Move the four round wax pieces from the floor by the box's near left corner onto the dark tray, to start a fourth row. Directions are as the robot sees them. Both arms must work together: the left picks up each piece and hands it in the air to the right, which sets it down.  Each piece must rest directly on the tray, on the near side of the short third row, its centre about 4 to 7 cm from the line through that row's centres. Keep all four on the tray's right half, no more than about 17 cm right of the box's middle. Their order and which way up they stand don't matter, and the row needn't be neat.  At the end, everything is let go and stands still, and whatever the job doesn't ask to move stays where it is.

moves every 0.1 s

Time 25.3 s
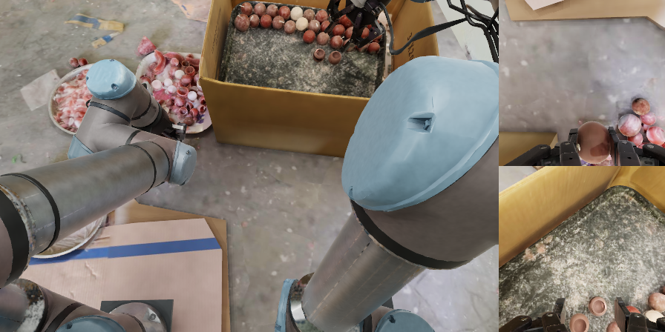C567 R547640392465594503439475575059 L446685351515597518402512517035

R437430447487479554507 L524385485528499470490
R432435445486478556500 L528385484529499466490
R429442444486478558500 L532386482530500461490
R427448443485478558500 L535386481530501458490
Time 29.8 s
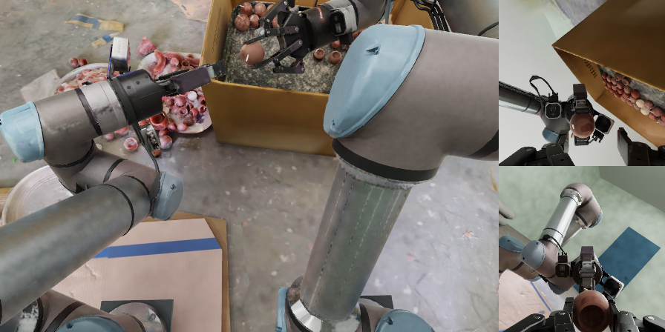C567 R498610353414494448466431564038 L481610345581520555449569551057

R578518548510516464490 L410563495482491527500
R582520550512519458490 L410578504479490533500
R585523551513521453490 L415589510475490539500
R586525552514523450490 L418596513473491542500
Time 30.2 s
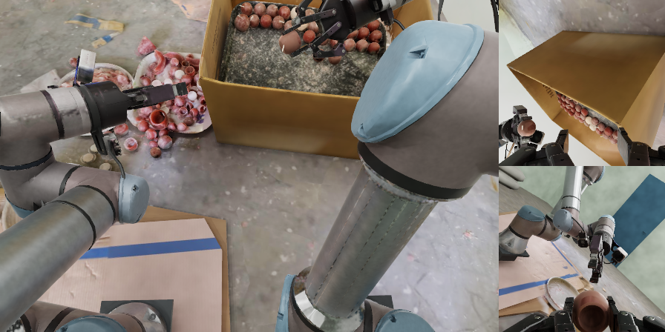C567 R517615365412528461453439563038 L460628346567549555428560534057

R586528552514524447490 L423601515471493544500
R586530553515525445490 L426604515469495544500
R585534553516526445490 L431607515468497542500
R584537553516526444490 L435609516468498540500
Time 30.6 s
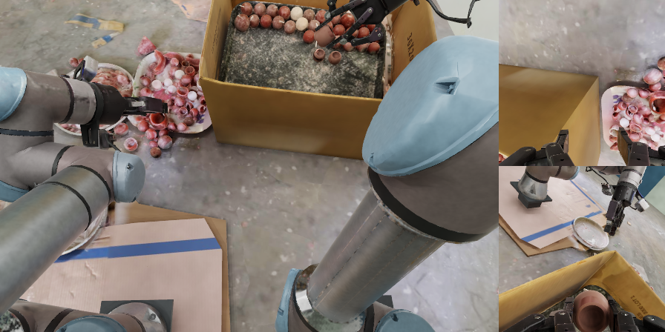C567 R537623377429568483441455567038 L442653350541581542409537517057

R581543552516526446490 L442611515469500535500
R579547551516525447490 L447613515470500531500
R571555548515523451490 L455616513472500527500
R565561546514521454490 L460618512474499523500
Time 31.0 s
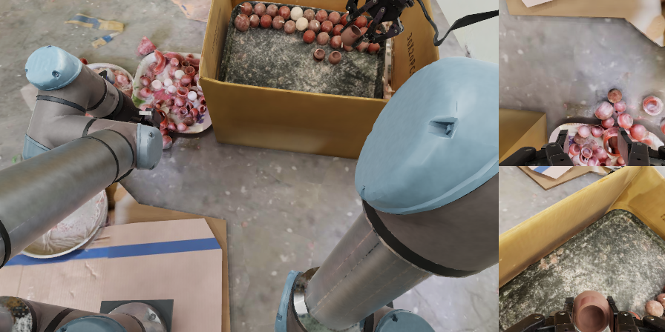C567 R555635389464593504439473574038 L429680354516597519402515510057

R551564539512518461490 L470612509478499519500
R539566533510515467490 L477606506482499515500
R525555523507511476490 L485582503487499511500
R515543515505508484490 L491561502491499507500
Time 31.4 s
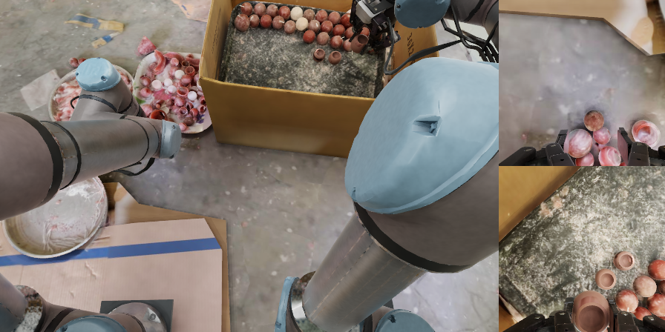C567 R566649397493599515442484580038 L423705356503600503400503508057

R508528509503505491490 L495537501495500504500
R504517504502503495490 L498521501497500502500
R502510502 L499511501
R501506501 L500505500
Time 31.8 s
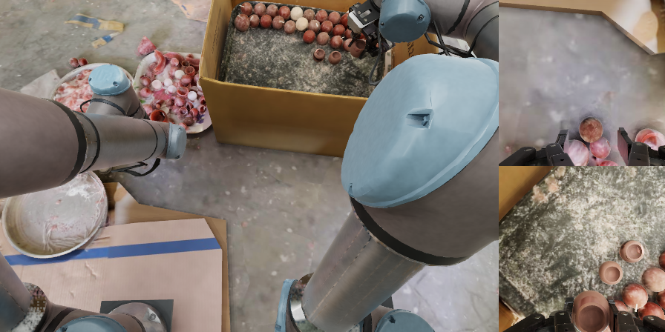C567 R567654398500598518444485582038 L423712356500600500400500507057

R500504501 L500502500
R500503500
R500502500
hold
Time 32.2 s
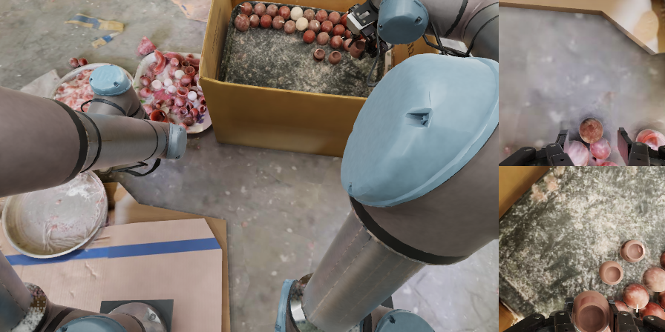C567 R567655398500598518444485582038 L423712356500600500400500507057

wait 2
R500512502499500501490 L500510500
R501523504 L500521500
R501533506498500501490 L501530500
R502539507497500501490 L501536500
R502534506 L501531499
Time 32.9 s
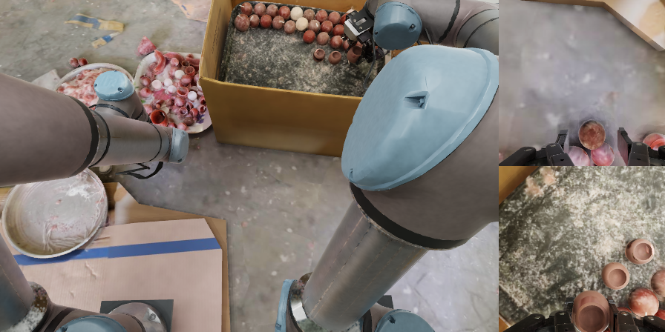C567 R567662400499599516444486582038 L423718356500600500400500507057

R501527505 L500525498
R501517504 L500516498
R501510503 L500510499
R500504502500500500514 L500505499500500500460
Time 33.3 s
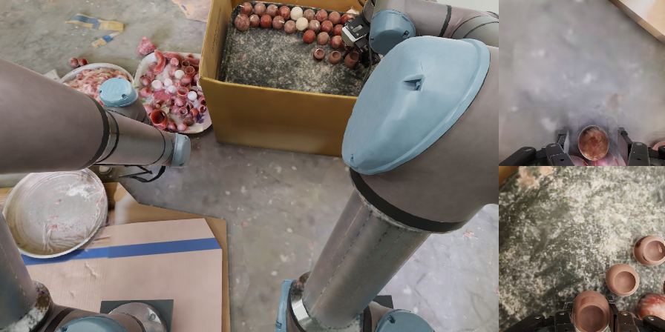C567 R568667400499599515444487582038 L423723356500600500400500507057

R500500501500500500511 L500502499500500500460
R500499501500500500511 L500501499500500500460
R500499501500500500511
R500499501500500500508 L500500499500500500460
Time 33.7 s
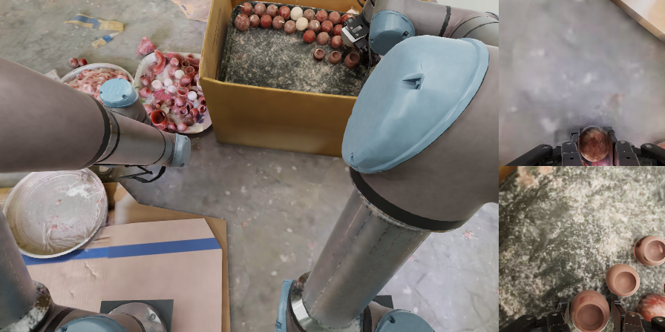C567 R568667400499599515444487582049 L423723356500600500400500507031

R500499501 L500500499500500500468
R500499500 L500500499500500500470
R500499500 L500500500500500500470
R501494499 L500494500500500500470
R501489499 L500489500
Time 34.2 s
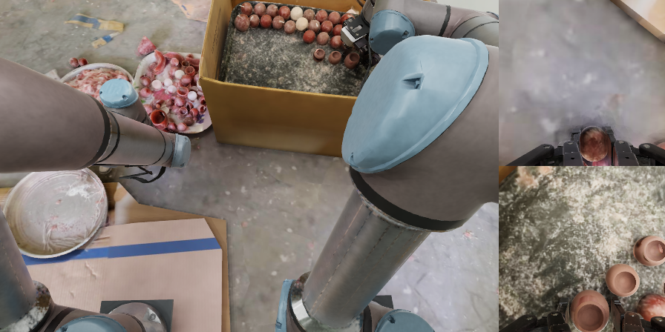C567 R567667400499599514444487582049 L423723356500600500400500507030

R500467495500498503500 L500464499502500499490
R499446492499497506500 L501440500504500497490
R491426484497494515500 L505415498508501494490
R482413477495491523500 L509397496512501490490
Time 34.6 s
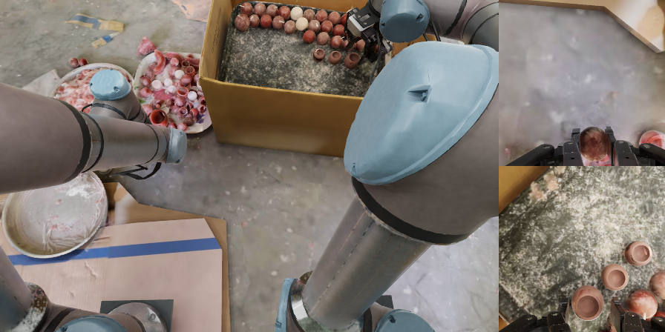C567 R567657399493599513443486581049 L423711356502600503400502508030

R467410469493487532508 L517386492517502486490
R455410462491484538508 L522381489521502483490
R442417456489481545508 L530379486524502479490
R432423452488480549508 L535379483527501475490
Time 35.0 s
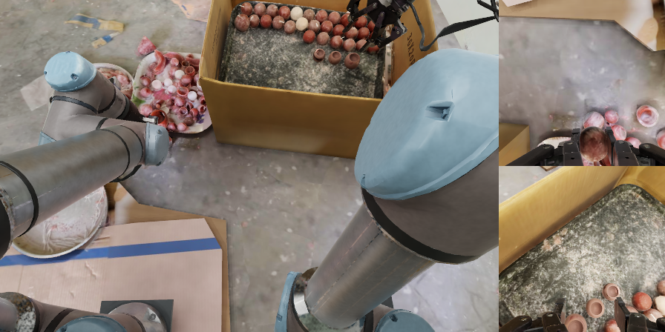C567 R557637390463593502439475575056 L428683354516597518401514510030

R424431449488479553500 L542380481529501471490
R418438448487478556500 L547381479530501467490
R414447447486478557500 L554383477531502462490
R412452447486478558500 L558385476531504459490
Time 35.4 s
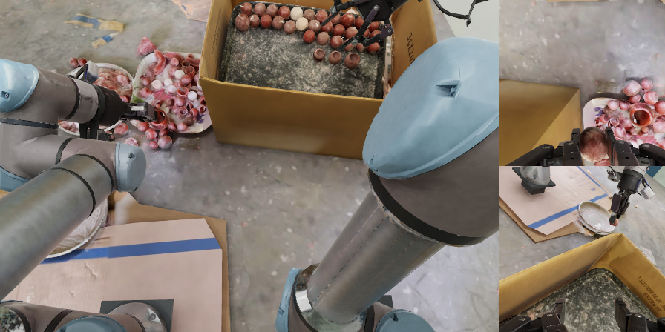C567 R537623377428567481441455567057 L440655350540582541408536517030

R411458447486479556500 L564387475531506457490
R409462447486479555500 L568389474530508456490
R409467447487480552500 L574394474528509457490
R409471447487481549500 L579398475527511459490
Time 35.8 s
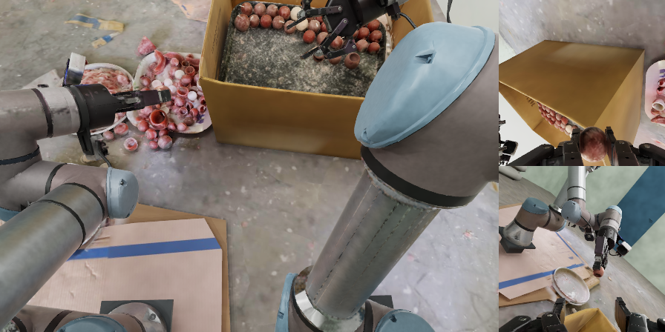C567 R515614363412525460453439563057 L456628345567550556427560533030

R413475449489484543500 L583412481523511465490
R417479451490487537500 L586425488519511470490
R435484461493491527500 L571448495514509478490
R451489470495494518500 L556466501510507485490
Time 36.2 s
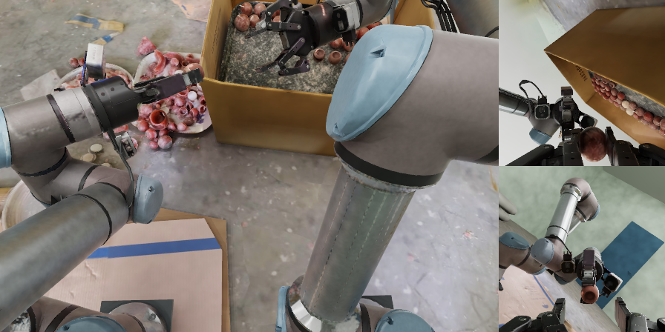C567 R495609352415493448466431564057 L475610342581521555448569550030

R470493481497496511500 L535481503506504491490
R483496489498498506500 L521490503503502495490
R491498494499499503500 L511495502502501498490
R496499497 L505497501
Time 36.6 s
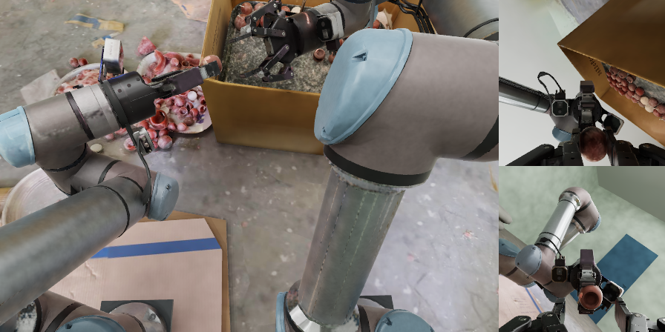C567 R490608348417487446469430564057 L482607343583515554453570554030

R498500499 L502498501
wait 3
L510501505
L520503510
L530506515
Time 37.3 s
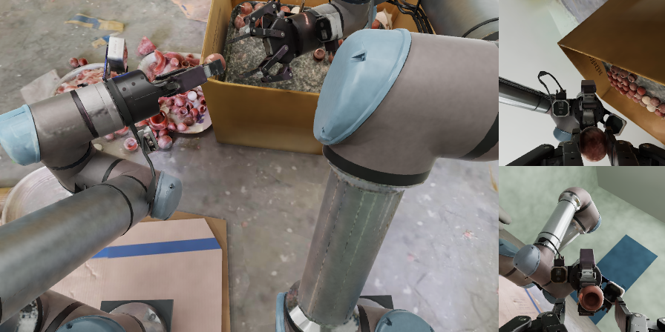C567 R490608348417486446470430565057 L484607344583514554453570554030

L536507518
L532506516
L525505513
L517503508
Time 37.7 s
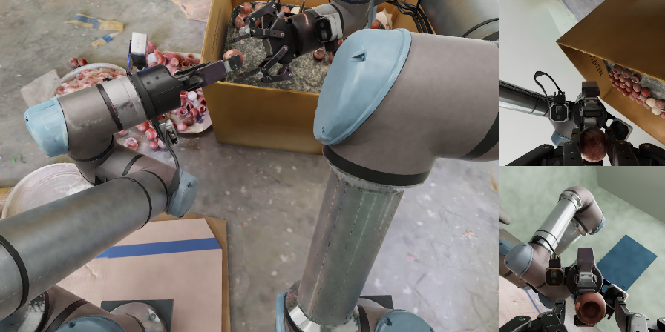C567 R490608348417486446470430565057 L492608348583514554453570554030

L510502505
R500500500500500500460 L505501502
R500500500500500500460
R500500500500500500460
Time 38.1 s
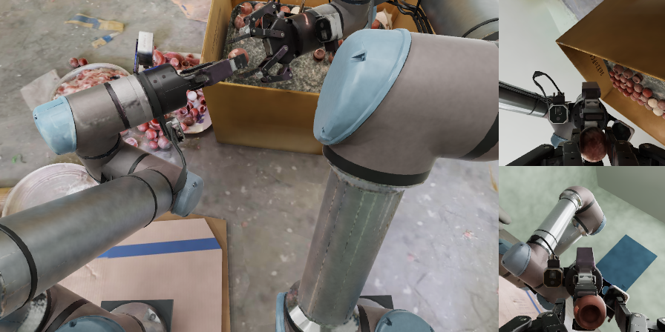C567 R490608348417486446470430565049 L493609349583514554453570554030

hold
R500500500500500500460
R500500500500500500469
R500500500500500500469 L500500499499500500527
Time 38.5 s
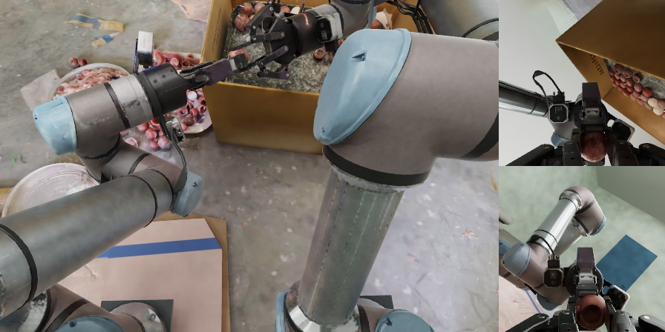C567 R490608348417486446470430565032 L493608349583514554453569554030

R500500500500500500469 L499500499499500500527
L499500499499500500527
L499500499499500500527
R506501504 L495500497500500500527
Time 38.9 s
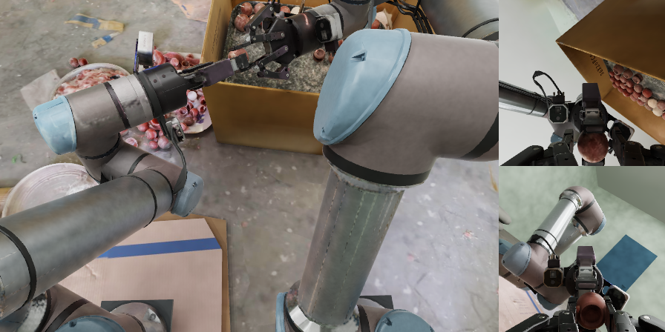C567 R490608348417486446470430565032 L493609349583514554453570554052

R511502507 L492499494500500499511
R534505520502503493490 L478496486
R555509533503506486490 L466494478
R575514543506510475490 L459493474
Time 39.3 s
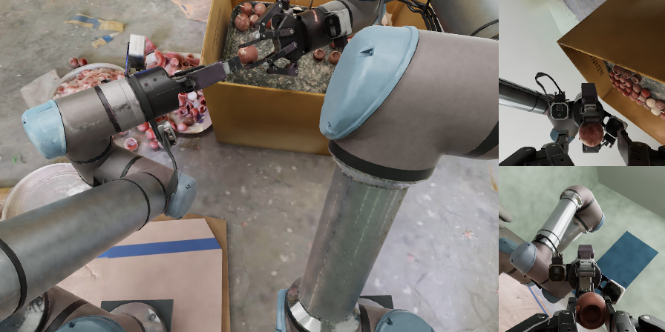C567 R496609352415490448468431565032 L489608346583514554453570554057

R590516550509514466490 L457492472
R600518553511517456490 L465494477
R605521555513520450490 L474495482
R608524556514523444490 L483497488
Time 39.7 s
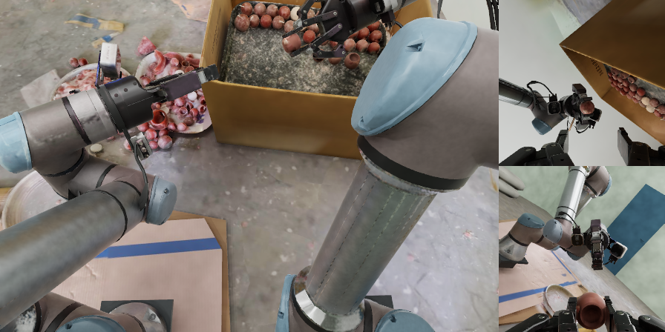C567 R518614364412523458454438564032 L481606340583514554454570554057

R610527557515525441490 L490498493
R610532557516527438490 L494499496
R611535557517528437490 L497500498
R609541556517527438490 L498500499
